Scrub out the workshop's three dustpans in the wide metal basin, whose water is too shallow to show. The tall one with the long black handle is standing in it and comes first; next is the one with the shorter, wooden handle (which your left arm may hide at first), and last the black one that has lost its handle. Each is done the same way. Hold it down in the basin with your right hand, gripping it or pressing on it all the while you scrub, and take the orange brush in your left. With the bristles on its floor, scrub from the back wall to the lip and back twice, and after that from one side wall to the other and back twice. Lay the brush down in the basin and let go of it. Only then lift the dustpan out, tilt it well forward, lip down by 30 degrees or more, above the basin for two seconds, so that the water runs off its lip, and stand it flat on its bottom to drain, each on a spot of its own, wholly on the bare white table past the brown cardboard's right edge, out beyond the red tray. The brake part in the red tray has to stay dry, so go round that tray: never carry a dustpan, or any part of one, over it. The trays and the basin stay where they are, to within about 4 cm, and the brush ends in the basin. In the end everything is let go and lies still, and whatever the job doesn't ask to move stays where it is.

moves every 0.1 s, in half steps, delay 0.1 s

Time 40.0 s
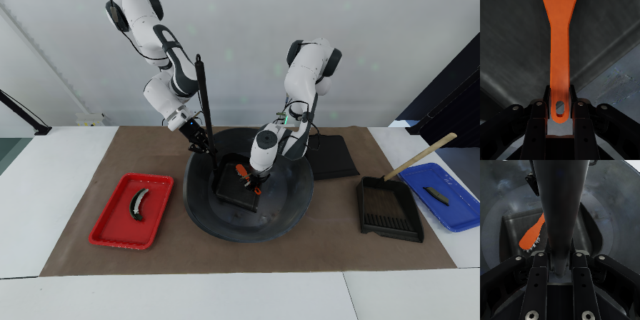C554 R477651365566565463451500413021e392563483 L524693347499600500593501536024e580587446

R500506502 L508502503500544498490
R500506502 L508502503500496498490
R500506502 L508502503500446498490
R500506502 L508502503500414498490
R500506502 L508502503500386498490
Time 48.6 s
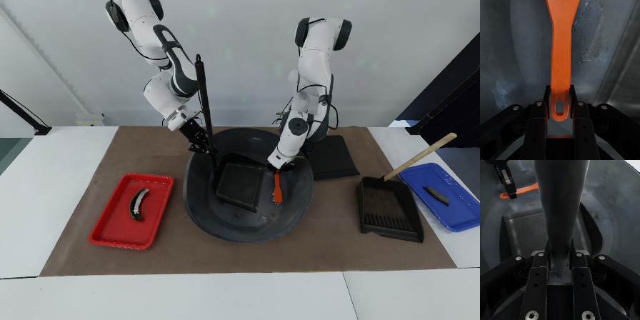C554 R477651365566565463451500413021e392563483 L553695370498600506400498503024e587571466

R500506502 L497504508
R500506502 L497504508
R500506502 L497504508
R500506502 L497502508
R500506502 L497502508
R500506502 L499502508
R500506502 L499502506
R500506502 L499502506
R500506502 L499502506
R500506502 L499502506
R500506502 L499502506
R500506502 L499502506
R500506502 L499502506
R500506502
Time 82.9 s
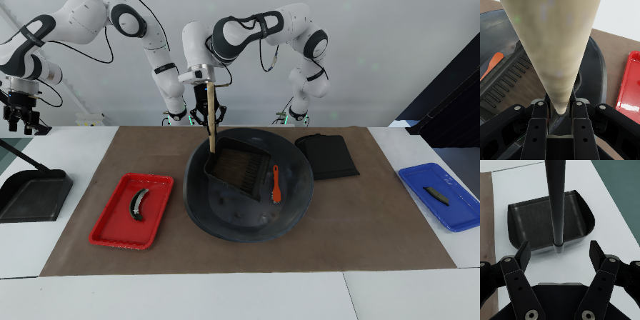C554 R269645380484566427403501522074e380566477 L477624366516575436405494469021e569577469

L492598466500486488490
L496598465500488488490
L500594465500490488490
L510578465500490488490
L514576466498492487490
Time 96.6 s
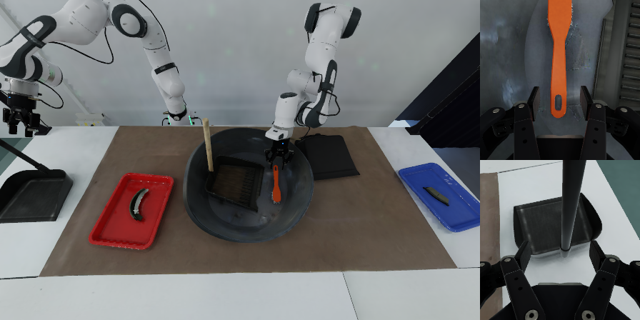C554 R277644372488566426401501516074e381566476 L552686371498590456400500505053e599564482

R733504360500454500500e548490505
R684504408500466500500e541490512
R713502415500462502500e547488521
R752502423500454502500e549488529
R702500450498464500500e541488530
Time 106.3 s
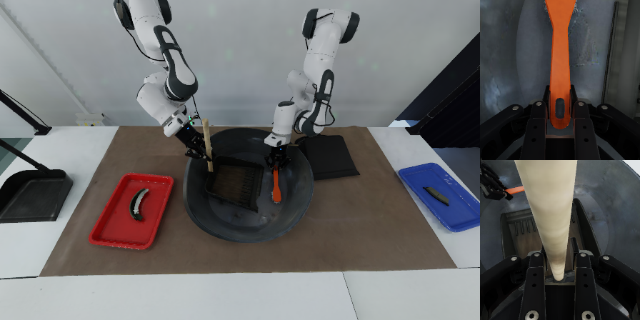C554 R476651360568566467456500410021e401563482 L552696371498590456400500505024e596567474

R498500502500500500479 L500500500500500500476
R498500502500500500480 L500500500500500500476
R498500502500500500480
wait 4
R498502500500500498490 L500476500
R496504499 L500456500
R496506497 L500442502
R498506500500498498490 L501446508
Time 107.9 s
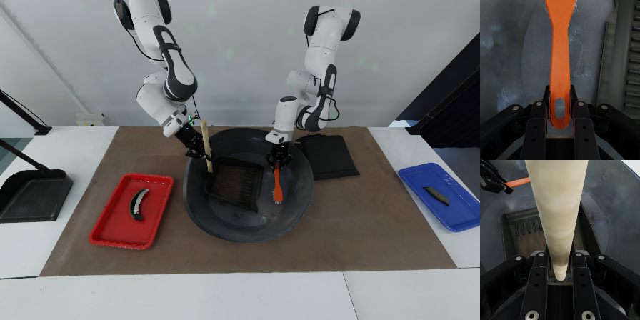C554 R475651359568565467455501411021e401563482 L551687368497589454400498505024e598565479

R500506500 L505464527505500497490
R500506500 L505466527505500497490
R500506500 L505466527505502497490
R500506500 L503472527505502497490
R502506500 L503478527505502497490
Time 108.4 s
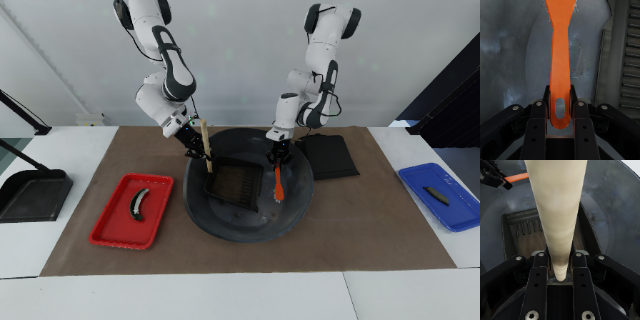C554 R475651360569565467457501410021e401563482 L551684368497589454400499504024e599564481

R502506500 L503484527505502497490
R502506500 L503486527507502497490
R502506500 L503488527507502497490
R502506500 L503486527507502497490
R502506500 L503486527505502497490
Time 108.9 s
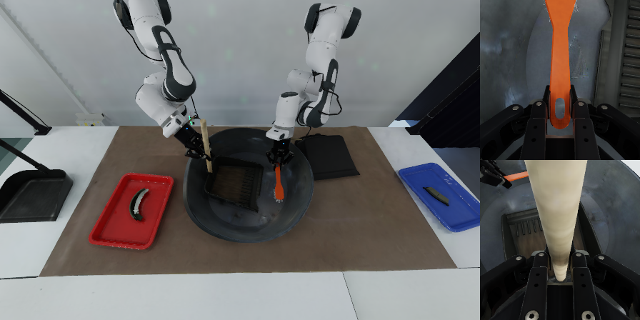C554 R475651360569565467457501410021e401563482 L551683368497589454400499504024e599564482

R502506500 L503486525
R502506500 L503486525
R500506500 L503486525
R500506500 L503486525
R500506500 L503486525
R500506500 L504486523
R500506500 L504490521
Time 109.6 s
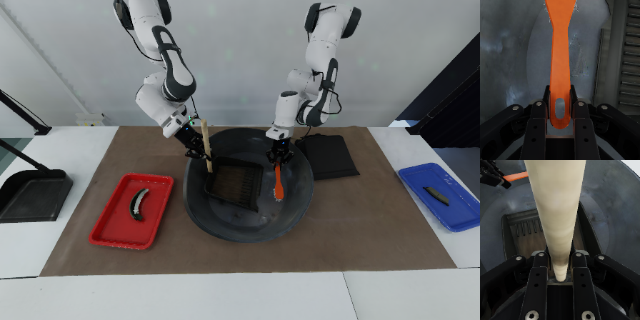C554 R475651360569565467457501410021e401563482 L551682369498589455400500505024e599564483

R500506500 L505496517
R498506500 L504502513
R498506500 L504506511
R498506500 L502506509
R498506500 L502506509
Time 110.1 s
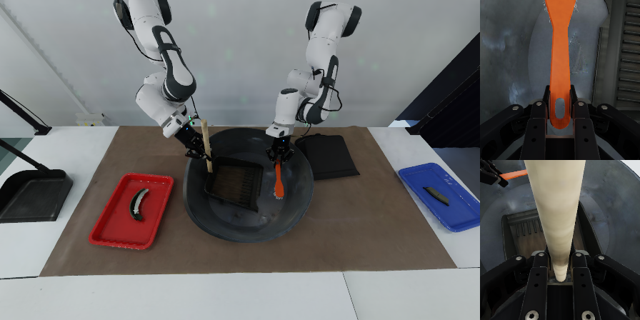C554 R475651359569565467457501410021e401563482 L552681370498590456400501505024e600564485

R498506500 L502506509
R498506500 L502506509
R498506500 L502506509
R498506500 L502504509
R498506500 L502504509
R498506500 L501504506
R498506500 L501502506
R498506500 L501502504
R498506500 L501502504
R498506500 L501502504
R498506500 L501502504
R498506500 L501502504
R498506500 L501502504
R498506500
R498506500
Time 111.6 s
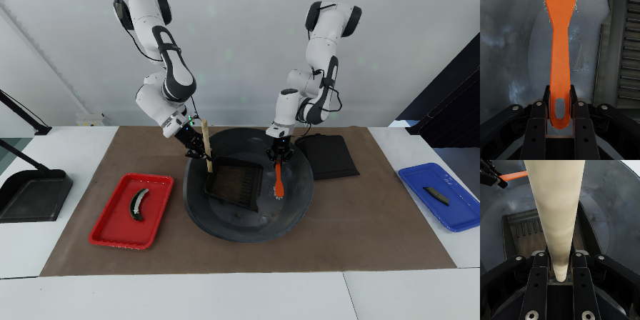C554 R475651359569565467457501410021e401563482 L552682371498590456400501505024e600564485

R498506500
R498506500
R498506500
R498506500
R498506500
R498506500 L498500498e498500498
R498506500 L499498494500504498490e499500496
R498506500 L498496489501508496490e495502493
R498506500 L497494481501512492490e494502489
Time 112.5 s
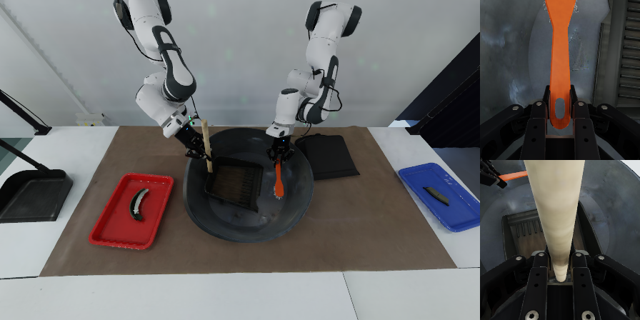C554 R475651359569565468457501410021e401563482 L552681371498590457400501508024e600564485

R498506500 L495492473502516488490e489504484
R498506500 L495488462503520482490e486506477
R498506500 L492488454504522478490e481508470
R498506500 L489488447506526477490e475510461
R498506500 L484492442509530475490e470512452
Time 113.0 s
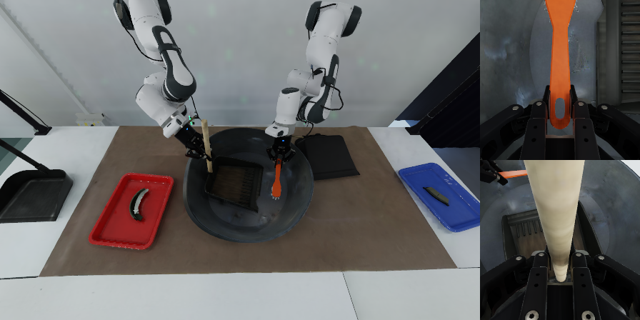C554 R475651360569565468457501410021e401563482 L552678369500591458402509520024e600564484

R498506500 L479498437511536474490e464516442
R498506500 L476502434511538472490e461518436
R498506500 L472504434514542470490e458522431
R498506500 L465504435516544470490e456524429
R498506500 L461504436518548471490e456526429
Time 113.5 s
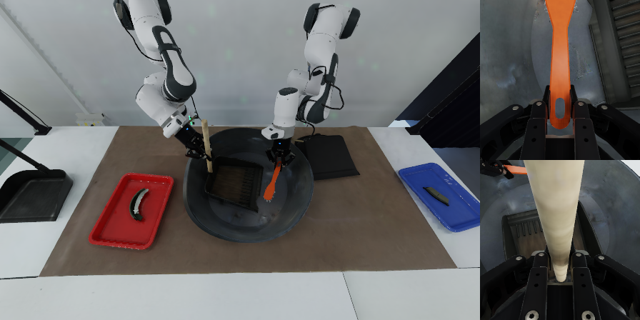C554 R476651360569565468457501410021e401563482 L549675361505593464416523549024e596565479

R498506500 L459502437517550473490e456528429
R498506500 L458504439519552475490e456530429
R498506500 L456504441520554477490e456532429
R498506500 L455506447520554477490e456534431
R498506500 L450506450522556480490e456536431
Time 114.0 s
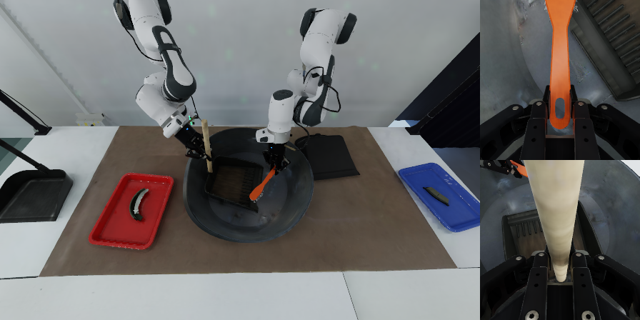C554 R476651360569565468457501410021e401563482 L544672356506596472439526575024e592568473

R498506500 L445508455522558482490e456538431
R498506500 L443508459521558484490e455538433
R498506500 L444508461521558486490e457540433
R498506500 L443510465522556490490e457542435
R498506500 L443510467522556492490e459542437
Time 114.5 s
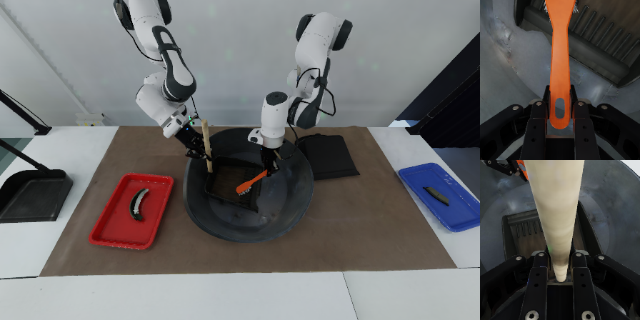C554 R476651359569565468457501410021e401563482 L534670354504599484479517596024e587571466

R498506500 L445510469520554493490e460542440
R498506500 L446512472518552493490e462542442
R498506500 L447512476517550495490e464542444
R498506500 L451514479517546497490e465542447
R498506500 L455514479514542499490e467540449
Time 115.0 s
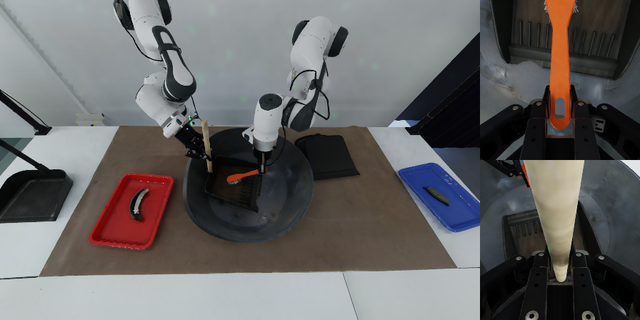C554 R476651359569565468457501410021e401563482 L526668354502600492511508599024e584575461

R498506500 L461514479514536499490e470540454
R498506500 L465516479513530498490e472538456
R498506500 L471516480510524500490e475536459
R498506500 L475518479508518499490e478532463
R498506500 L483520481506512499490e481528468
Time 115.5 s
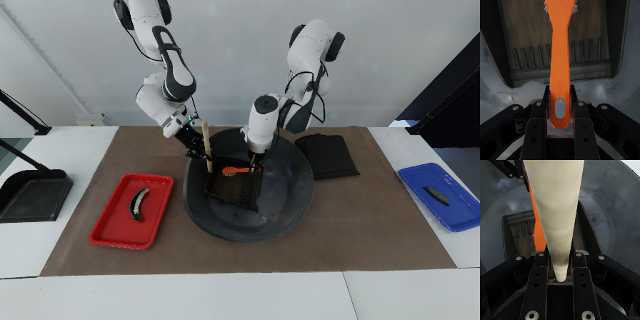C554 R476651359569565468457501410021e401563482 L520667354499600498532502595024e581577458

R498506502 L490520480505506497490e483526470
R498506502 L494522479
R498506502 L496522479
R498506502 L498522479
R498506502 L500522480
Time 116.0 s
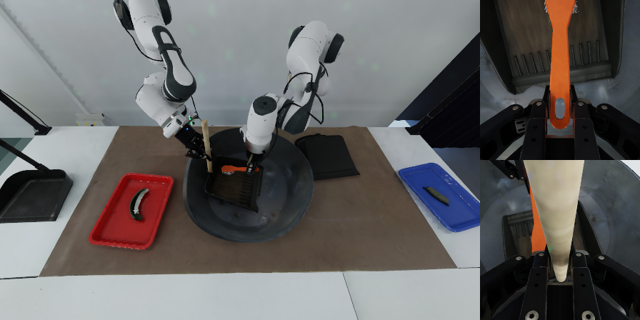C554 R476651359569565468457501410021e401563482 L519667354498600499536501593024e580579457

R498506502 L500522480
R498506502 L500522480
R498506502 L500522480
R498506502 L500522480
R498506502 L500520480
R498506502 L500514480
R498506502 L503506484
R498506502 L504498491
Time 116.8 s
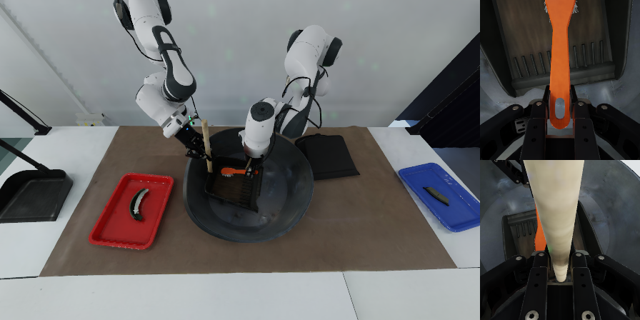C554 R476651359569565468457501410021e401563482 L518671352500600501535499594024e579581454

R498506502 L507494497
R498506502 L506490501
R498506502 L508492501
R496506501 L508492501
R498506502 L508492501
R498506502 L508494501
R498506502 L508494501
R498506502 L508494501
R496506501 L508494501
R498506502 L489508506
R498506502 L474520507
R496506501 L464528510
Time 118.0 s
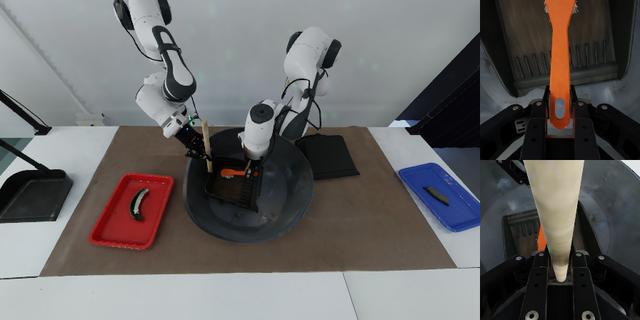C554 R476651359569565468457501410021e401563482 L517671352500600502535499594024e578582453

R496506501 L466526508
R498506502 L467526502
R498506502 L470524497494496499490
R496506501 L472522495494496501490
R496506501 L475520493494496501490
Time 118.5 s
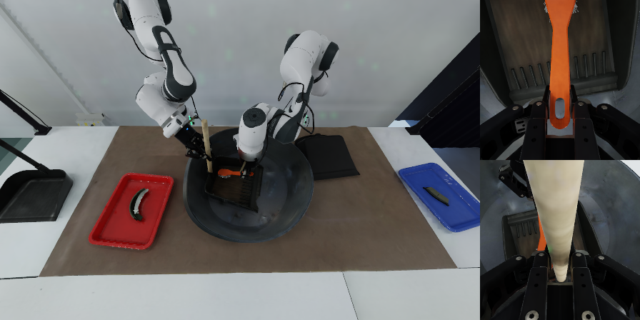C554 R476651359569565468457501410021e401563482 L513676354500600503535497594024e576584452

R496506501 L481514494494498501490
R498506502 L485514493494498501490
R498506502 L487514494494498501490
R496506501 L489518494494498499490
R496506501 L491520496494498499490
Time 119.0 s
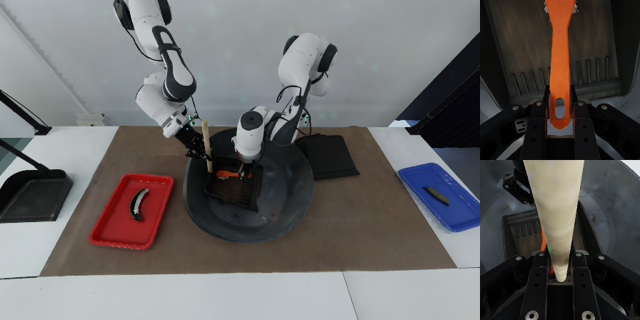C554 R476651359569565468457501410021e401563482 L512679354500600503535497594024e575585451

R498506502 L491516496494498499490
R498506502 L491512496494498501490
R498506502 L491510496494498501490
R498506502 L491510496494498501490
R496506501 L491510496494498499490
R496506501 L492510499494498499490
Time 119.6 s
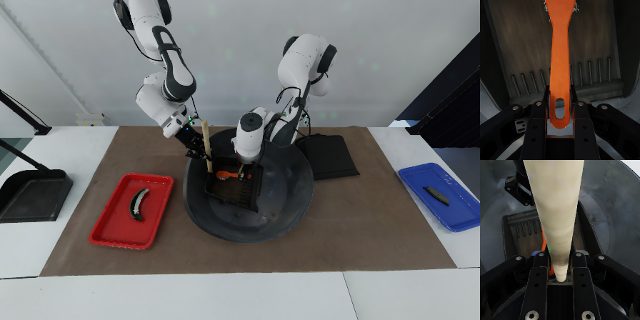C554 R476651359569565468457501410021e401563482 L511679353500600503535498594024e575585451

R498506502 L492510499494498499490
R498506502 L492510499494498499490
R496506501 L492510499494498499490
R496506501 L492510499494498499490
R496506501 L494508499
R498506502 L498506500
R498506502 L502504502
R496506501 L506502503
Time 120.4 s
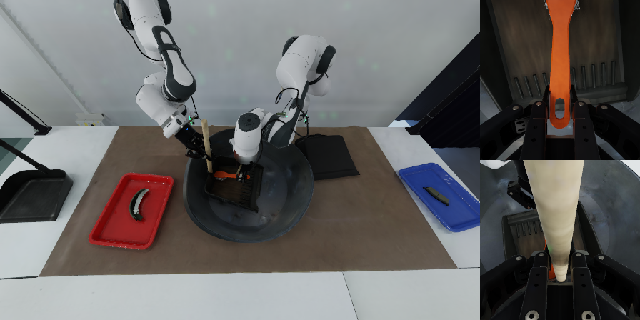C554 R476651359569565468457501410021e401563482 L510680353500600501534499594024e574586451

R498506502 L506500503
R496506501 L506500503
R498506502 L506500503
R498506502 L506500503
R496506501 L506500503
R496506501 L506500503
R496506501 L506500503
R498506502 L506500503
R498506502 L505498505
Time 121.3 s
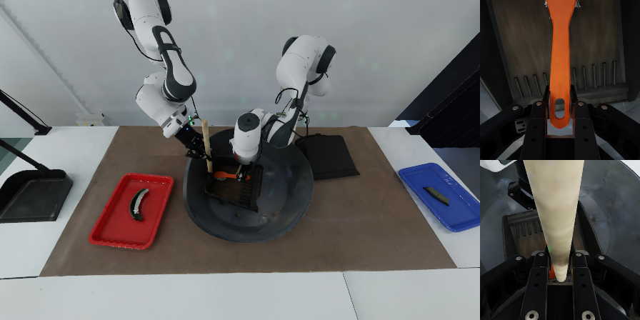C554 R476651359569565468457501410021e401563482 L510681353500600500534500594024e575586450

R496506501 L528500489500510500490
R496506501 L554504473500520500490
R496506501 L558502470500522500490
R496506501 L576500461502528502490
R496506501 L583498458502532502490
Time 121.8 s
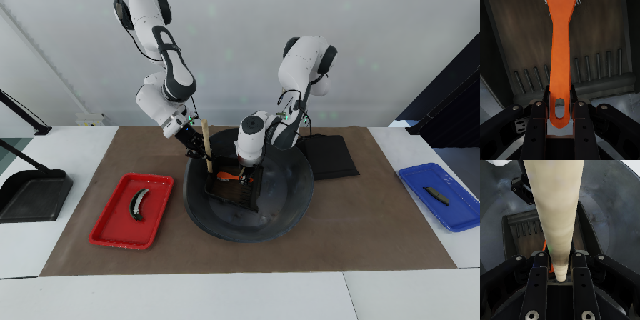C554 R476651359569565468457501410021e401563482 L516682349501600499541500591024e576586450

R496506501 L565494467502528502490
R496506501 L567492468502530502490
R498506502 L569492468502532502490
R496506501 L560492472502530502490
R496506501 L571492468502530502490
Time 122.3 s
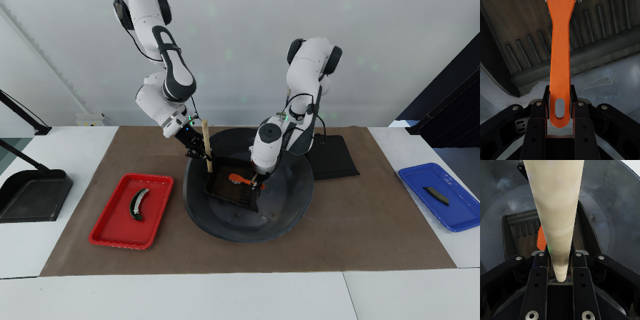C554 R476651359569565468457501410021e401563482 L531683342501600499556500583024e581586447

R498506502 L577492468502530502490
R498506502 L573490471502528502490
R496506501 L579490470502528502490
R496506501 L583490469501528504490
R498506502 L565490477501524504490
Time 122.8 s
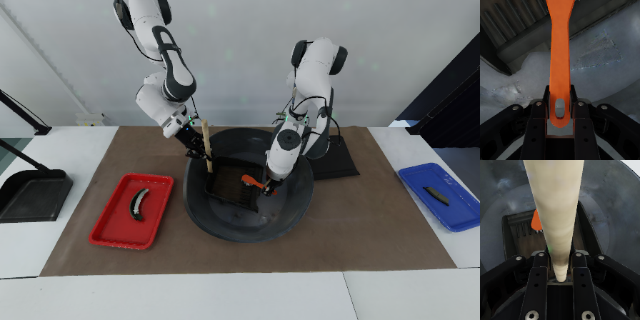C554 R476651359569565468457501410021e401563482 L545683335502600499567499574024e585586445

R498506502 L569494478501522504490
R496506501 L569496480501522504490
R496506501 L523496494501512504490
R496506501 L480496509503502505490
R496506501 L434494524501492504490
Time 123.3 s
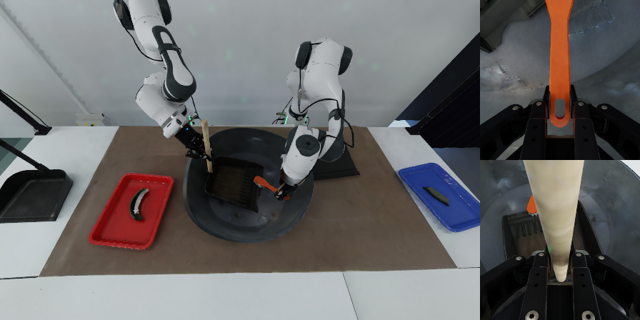C554 R476651359569565468457501410021e401563482 L552684333502600499571499571024e587586445

R496506501 L408494534501484504490
R496506501 L421496530502484502490
R496506501 L425498531502482502490
R498506502 L429502530502478502490
R496506501 L441504524502480502490
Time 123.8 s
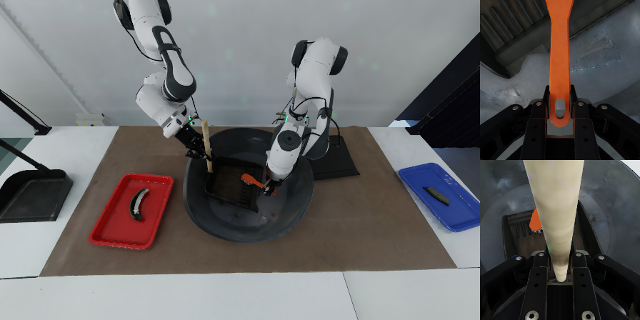C554 R476651359569565468457501410021e401563482 L536684340501600500562499578024e583586446

R496506501 L434502528500478502490
R496506501 L427500531500474502490
R496506501 L434498526500476502490
R496506501 L431496532502474502490
R496506501 L429496534502472502490
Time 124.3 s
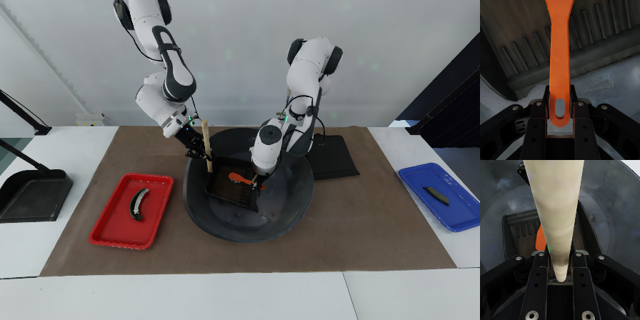C554 R476651359569565468457501410021e401563482 L524685346501600500551500586024e579586448

R498506502 L445496524502478502490
R498506502 L442498528500476502490
R496506501 L439498531500474502490
R496506501 L480498507500490502490
R496506501 L524498482502508500490
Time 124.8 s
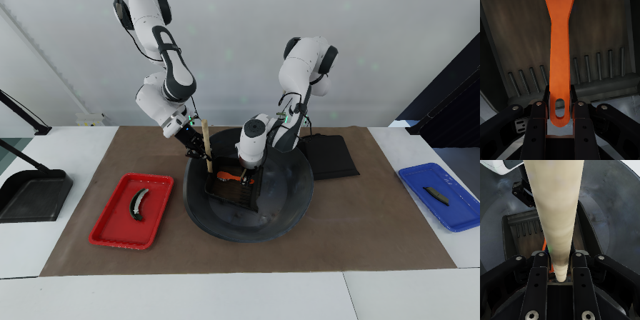C554 R476651359569565468457501410021e401563482 L513686352500600500537500593024e577586449

R498506502 L565498457502522500490
R496506501 L590498443502530500490
R496506501 L578498451502528500490
R496506501 L575498455502528502490
R498506502 L573498459502530502490
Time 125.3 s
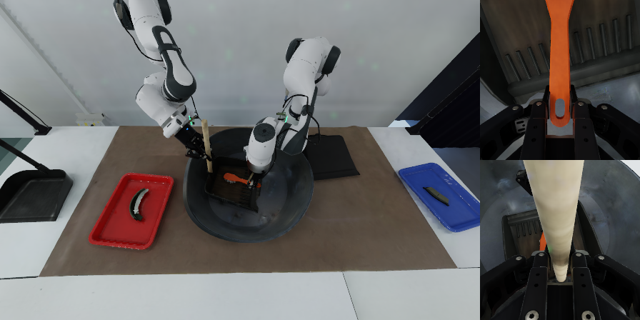C554 R476651359569565468457501410021e401563482 L527686344501600499549500587024e579586448

R498506502 L563498465502530502490
R496506501 L572498462502528502490
R496506501 L578498462502528502490
R496506501 L574498465502526502490
R498506502 L580498464502526502490
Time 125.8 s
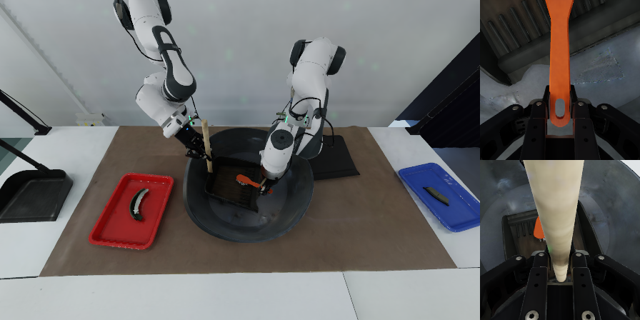C554 R476651359569565468457501410021e401563482 L540686338501600499561500579024e584586446

R496506501 L584498465502526502490
R496506501 L569498470502522502490
R496506501 L571500470502522502490
R496506501 L573502471501522504490
R496506501 L529502485501512504490
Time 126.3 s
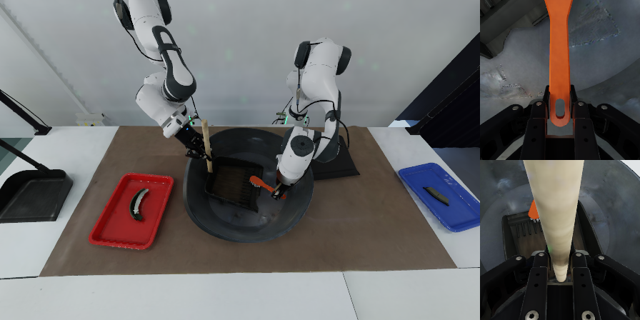C554 R476651359569565468457501410021e401563482 L554686333502600499569499572024e587586445

R496506501 L486502499501502504490
R496506501 L438504515501492504490
R496506501 L408504524501486504490
R496506501 L423502520501488504490
R498506502 L425506521502486502490
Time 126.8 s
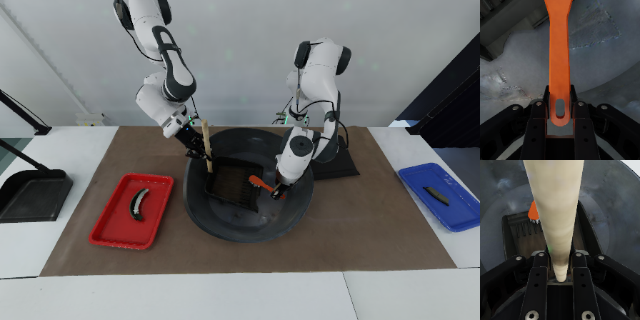C554 R476651359569565468457501410021e401563482 L544687337501600499565500576024e586586445

R496506501 L429508521502482502490
R496506501 L442510516502482502490
R496506501 L433508520502480502490
R496506501 L426506525502478502490
R498506502 L438504519502480502490
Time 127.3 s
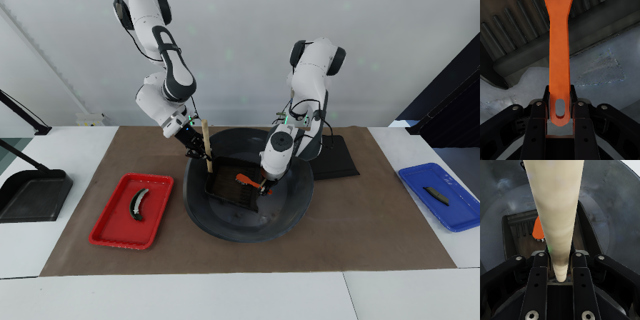C554 R476651359569565468457501410021e401563482 L532689342501600500555499583024e581586446

R496506501 L437502521500480502490
R496506501 L444500518500480502490
R496506501 L450500515500482502490
R498506502 L461500511502486502490
R496506501 L470500509502488502490
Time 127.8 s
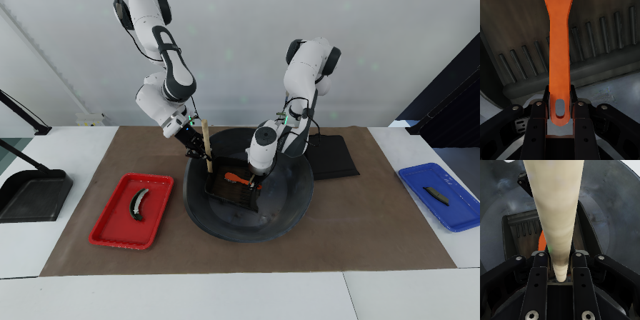C554 R476651359569565468457501410021e401563482 L523689347501600500546500589024e578586448

R496506501 L475500505502490502490
R498506502 L477500504502490502490
R496506501 L477500504502490502490
R496506501 L479500502500492502490
R496506501 L479500502500492502490
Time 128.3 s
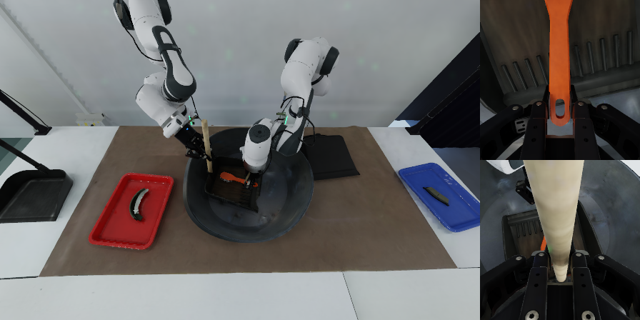C554 R476651359569565468457501410021e401563482 L519689349501600500541500591024e577586448

R496506501 L479500502500492502490
R496506501 L484500501502494502490
R498506502 L490498498
R496506501 L495498495
R496506501 L497498493
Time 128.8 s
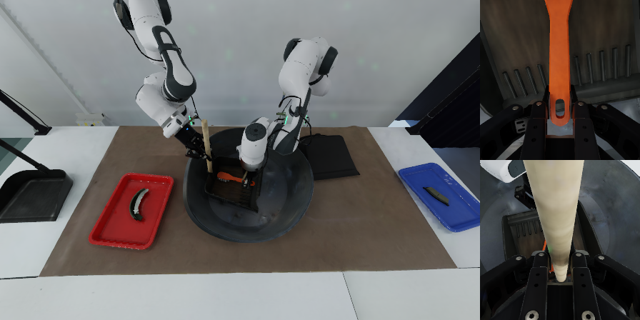C554 R476651359569565468457501410021e401563482 L516689350501600499538500592024e576586449

R496506501 L497498493
R496506501 L497498493
R496506501 L497498493
R496506501 L495498495
R496506501 L492498497
R496506501 L490498498
R498506502 L492498499
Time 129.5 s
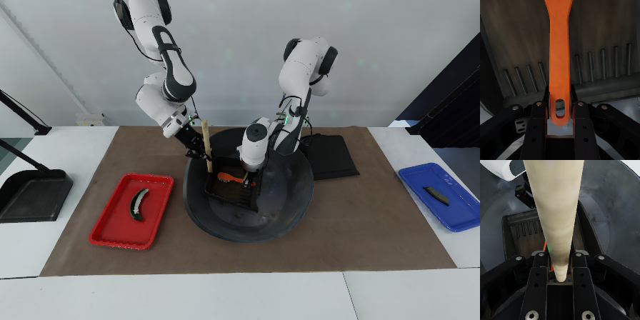C554 R476651359569565468457501410021e401563482 L517689350500600500537500593024e576586449

R496506501 L494500499
R498506502
R496506501
R496506501
R496506501 L504498503
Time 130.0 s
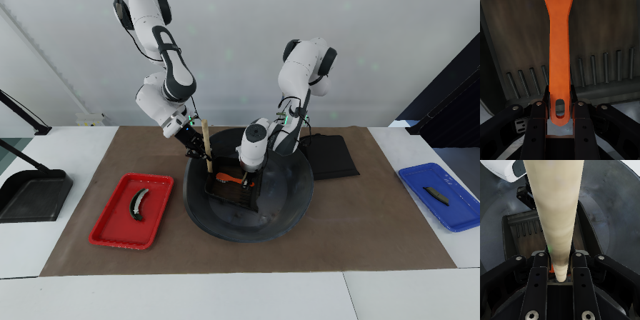C554 R476651359569565468457501410021e401563482 L515689349499600500537501593024e575587448

R496506501 L504498503
R496506501 L504498503
R496506501
R496506501
R496506501 L504500499500490500490
R496506501 L506500499500478500490
R496506501 L509502498500464498490
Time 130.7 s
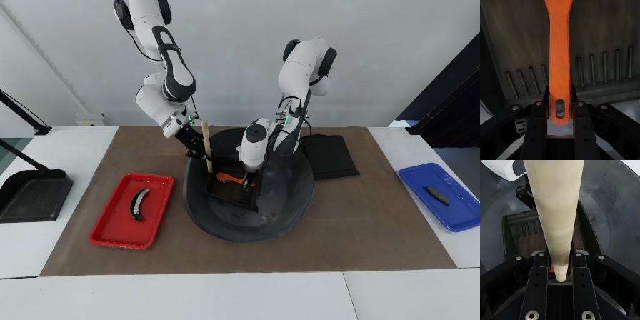C554 R476651359569565468457501410021e401563482 L516689349499600500533500594024e575587448

R496506501 L509502498500454498490
R496506501 L507502497500448498490
R496506501 L507504495500446500490
R496506501 L507504495498444500490
R496506501 L507506495498444498490
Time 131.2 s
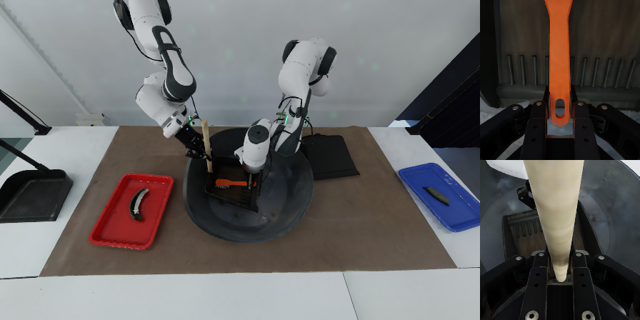C554 R476651359569565468457501410021e401563482 L518689349500600501507499600024e575587449

R498506502 L507506495498444498490
R496506501 L507506495498446500490
R496506501 L507506495500448500490
R496506501 L507506493498450500490
R496506501 L505506495498482500490
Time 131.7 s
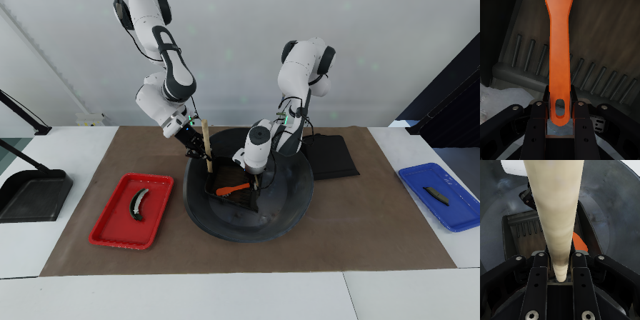C554 R476651359569565468457501410021e401563482 L520690348500600501475499597024e574587449

R496506501 L501506496498510500490
R498506502 L500508498498542500490
R498506502 L501508496498568500490
R498506502 L501508496498588500490
R498506502 L503508494498600500490
